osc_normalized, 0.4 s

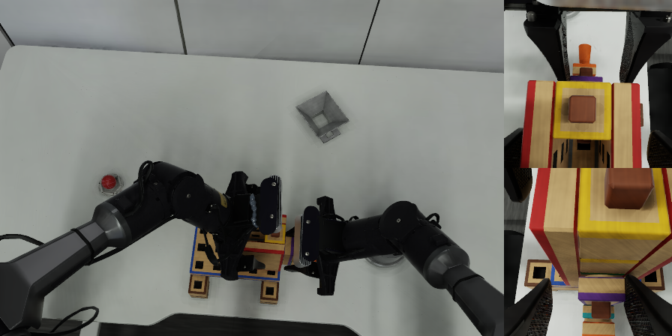R 240 -63 127, -1 66 -75, 100 4 3, 50. L 246 -5 173, 0 -50 -86, -100 0 0, 83. Camera 28 -14 943, 40 4 -92, 9 -100 0

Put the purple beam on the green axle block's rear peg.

[-0.010, -0.034, 0.028, 0.000, 0.006, 0.014, -0.02, -0.006, 0.021, 0.066, 0.000, 0.000, 0.000, -0.68]
